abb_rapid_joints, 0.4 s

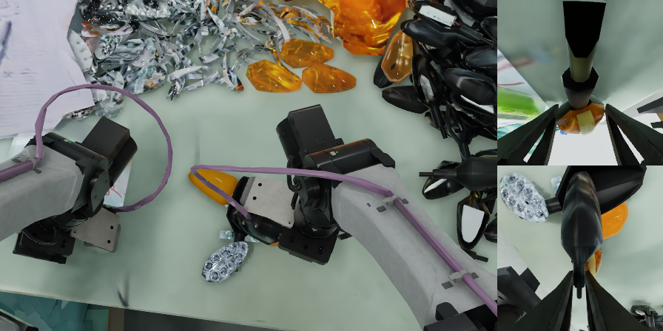R joints 26 88 51 -55 0 -50, 212 -125 62, -2 -1 -100, 97 -23 -1, 16. L joints -18 88 36 -48 -26 69, 183 246 21, -2 46 -89, -100 -2 1, 64. Camera 4 -3 839, 36 -4 -93, 13 -99 9
T_ROB_R: MoveAbsJ [26.1,87.8,51.4,-55.0,0.0,-50.4], vmax, fine, tool0;
T_ROB_R: g_MoveTo 15.6;
T_ROB_L: MoveAbsJ [-18.4,88.4,35.8,-47.8,-25.9,68.6], vmax, fine, tool0;
T_ROB_L: g_MoveTo 64.3;

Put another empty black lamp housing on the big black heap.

T_ROB_R: MoveAbsJ [25.1,82.3,55.0,-60.1,2.2,-33.0], vmax, fine, tool0;
T_ROB_R: g_MoveTo 0.0;
T_ROB_L: MoveAbsJ [-18.4,88.3,35.8,-47.8,-25.9,68.6], vmax, fine, tool0;
T_ROB_L: g_MoveTo 64.6;
